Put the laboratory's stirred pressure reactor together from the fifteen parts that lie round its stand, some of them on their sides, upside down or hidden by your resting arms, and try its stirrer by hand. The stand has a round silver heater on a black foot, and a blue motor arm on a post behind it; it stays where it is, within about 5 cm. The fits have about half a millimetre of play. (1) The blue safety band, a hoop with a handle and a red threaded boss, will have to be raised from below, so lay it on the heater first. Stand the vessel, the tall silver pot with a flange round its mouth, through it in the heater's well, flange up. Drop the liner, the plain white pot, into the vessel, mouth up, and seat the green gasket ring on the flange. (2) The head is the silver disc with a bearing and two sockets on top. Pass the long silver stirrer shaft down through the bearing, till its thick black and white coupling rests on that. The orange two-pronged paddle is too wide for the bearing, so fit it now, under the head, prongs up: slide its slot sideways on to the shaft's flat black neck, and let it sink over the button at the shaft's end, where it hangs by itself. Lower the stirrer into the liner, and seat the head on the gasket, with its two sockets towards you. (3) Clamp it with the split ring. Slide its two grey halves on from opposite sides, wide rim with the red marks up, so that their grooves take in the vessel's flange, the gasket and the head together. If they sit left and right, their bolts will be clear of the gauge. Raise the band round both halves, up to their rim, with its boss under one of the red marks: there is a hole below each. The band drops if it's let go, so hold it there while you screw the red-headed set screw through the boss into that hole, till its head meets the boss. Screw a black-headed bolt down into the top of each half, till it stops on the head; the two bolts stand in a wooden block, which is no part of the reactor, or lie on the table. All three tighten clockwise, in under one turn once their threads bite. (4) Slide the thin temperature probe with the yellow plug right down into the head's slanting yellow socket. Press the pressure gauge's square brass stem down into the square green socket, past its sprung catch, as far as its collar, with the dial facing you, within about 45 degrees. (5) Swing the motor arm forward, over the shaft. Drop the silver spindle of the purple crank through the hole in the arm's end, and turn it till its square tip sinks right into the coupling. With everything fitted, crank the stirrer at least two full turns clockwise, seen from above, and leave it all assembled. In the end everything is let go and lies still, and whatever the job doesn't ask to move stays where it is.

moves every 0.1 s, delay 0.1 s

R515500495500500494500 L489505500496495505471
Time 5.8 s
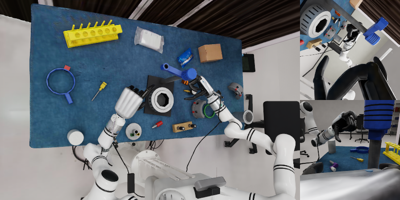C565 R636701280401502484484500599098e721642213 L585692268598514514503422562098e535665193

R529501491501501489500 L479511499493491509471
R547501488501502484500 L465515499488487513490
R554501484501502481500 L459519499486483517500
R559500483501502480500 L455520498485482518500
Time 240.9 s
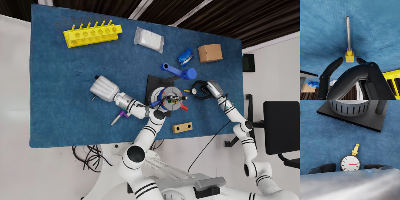C565 R676735281424563485476493597051e714673186 L551738282531584543419500559028e558659213

R497505498 L502505502
R499503499 L501503502
R499502499 L502503500
L501502499
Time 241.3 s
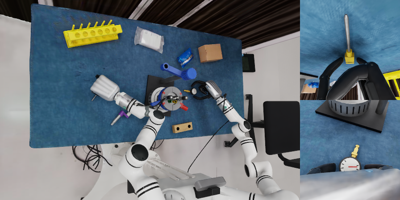C565 R675736281424563485476494597051e714673186 L551739283531585543420500559028e559658214

hold
hold
hold
R501501500500500501460 L501500499499500500469
R500501500500500501460 L500500500499500500469
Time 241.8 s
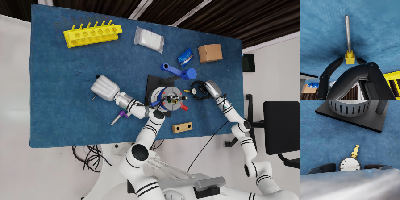C565 R675737281424563485476494597036e714673186 L551739282531585542420500559016e559658214

R499499500500500501469 L500500500500500500488
R499499500500500500468 L500500500500500500488
R500500500500500500468 L500499500500500500488
R501492500 L500492500
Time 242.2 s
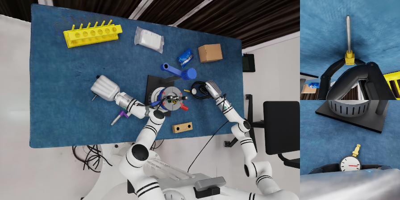C565 R675736281424563485476494597037e715673185 L551739283532585542420500560016e558658215

R501484500 L499484500
R502476501 L497476501
R502473500 L497472500
R502483500 L497481500
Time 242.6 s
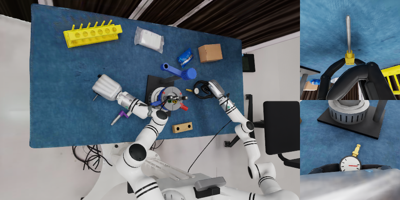C565 R674727281422561485476494597037e719671184 L552731283532585542420500560016e556655216

R502496499 L497493500
hold
hold
hold
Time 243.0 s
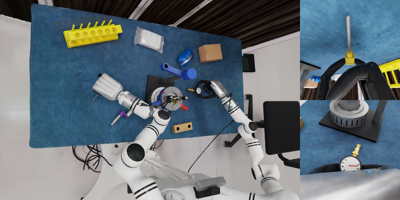C565 R675726281423562485476494597037e723668183 L551729283532585542420500560016e550652215

R496485498502495497490 L502490496500503495490
R491470497504490495490 L506480491501505489490
R486455496507485492490 L505466487502508483490
R483448494508483490490 L507457483502510478490
R481443493509481489490 L507449481502511475490
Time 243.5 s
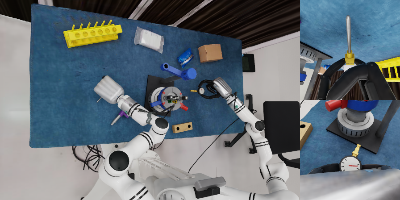C565 R669710279432570477458490590037e730660186 L556717277556574538430517569016e534645208

R481442493509481489490 L509447480502512474490
R480442493509481489490 L510446479503513473490
R480443493509480489490e508464521 L510447479503513473490
R479451493511480488490e502471521 L511453478503513473490
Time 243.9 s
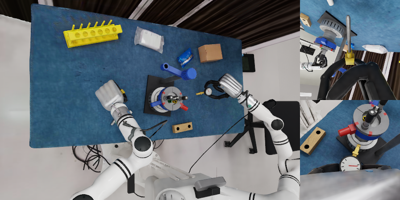C565 R662687275451582470434488574037e736644193 L562696268585545526455537581016e514630189

R477460492513480487490 L511459479503512473490
R475471490514479485490 L510476482502510475490
R474476490515478484490 L509488486502508477490e498469484
R473479490515479485490 L507497488500505481490e501477497
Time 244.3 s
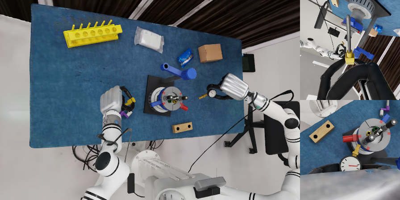C565 R652675272477595477413491549037e735634202 L568687259599513509486545588016e507622171

R472479490516479485490 L503498494500503485490
R472479490517481484490 L508498494500504482490
R472478489519482485490 L512500488499505477490
R473479489520483485490e488477515 L516501484499507473490
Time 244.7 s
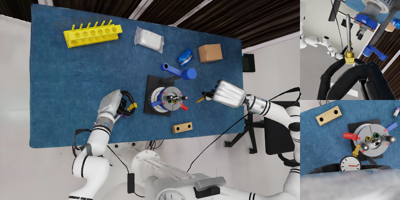C565 R641666267502600499403502522037e730624209 L569687256600493499504543590016e509632167

R473480490521484485490 L517503482499509472490
R473490490521485486490 L517502482499510472490
R474501490521486487490 L516502483500510475490
R478518491519489490490 L514500487500508480490
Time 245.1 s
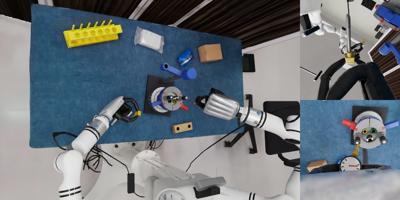C565 R631662263518594530402517505037e725619214 L575690248590460485531536588016e517655166

R480527492517491493490 L512500489500507484490
R481535491517492493490 L507499494500505489490e515516514
R478535490517492493490 L505499497500503493490
R479535489515492494490 L504500498500501497490
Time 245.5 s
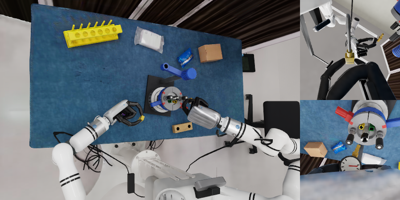C565 R624674262523580556404527501037e720627217 L577690245581446478542529586016e523662171

R482534490513493495490 L502501499
R489528492508496497490
R494523494503499499490
R497514498
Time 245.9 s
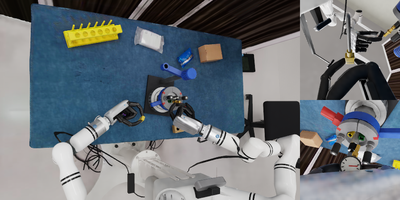C565 R619685259522570568405531499037e716642217 L578690245581445478542529586016e524663172

R499509499
R500503500
hold
hold
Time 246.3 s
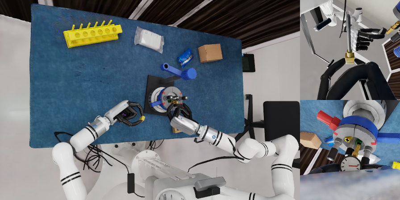C565 R619687259522570568405531499037e715645216 L578690245581445478543529586016e524663172

hold
R500502502499499500490
R500503504
R501503505499500499490
R500502504
R500501503
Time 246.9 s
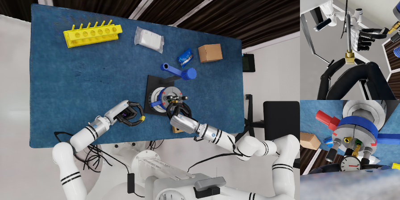C565 R619689260522571566405532498037e716644216 L578690245581445478543529586016e524663172

R501501502499500499490
hold
hold
hold
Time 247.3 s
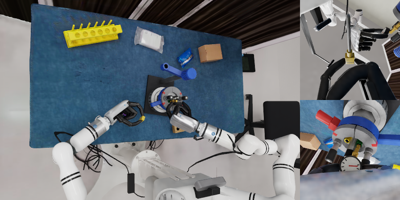C565 R619689261523572566406533497037e715643217 L578690245581445478543529586016e524663172

hold
R499501501
R499502501501499500490
R499505500
R500509500
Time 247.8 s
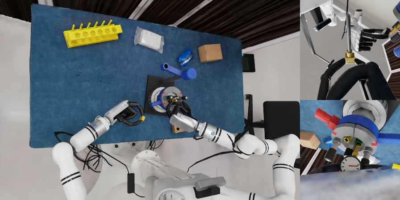C565 R619689261522571567406533497037e715643216 L578690245581445478543529586016e524663172

R500510500
R501511499
R502515497
R503518495496501498490
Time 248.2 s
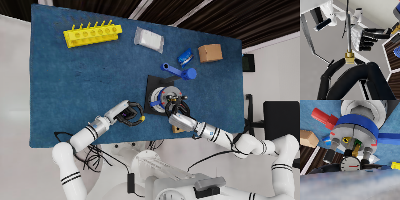C565 R618690262521569570405532497037e716645216 L578690245581445478543529586016e524663172

R504518494495501497490
R505521493494501497490
R506524492493502497490
R500500500500500500490
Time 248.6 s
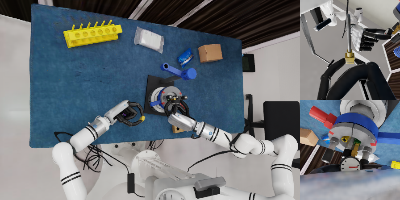C565 R618694261522570568406533496037e715646215 L578690245581445478543529586016e524663172

R500500500500500500490
hold
R501504499
hold
